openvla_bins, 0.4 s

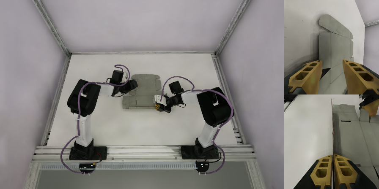R 90 84 1014, -74 35 58, -3 -87 49, 1. L -57 -51 1090, 61 -5 79, 73 -37 -58, 46. Camera 955, 0 -49 -87

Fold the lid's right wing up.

128 134 134 126 127 126 0 128 128 128 128 129 128 130
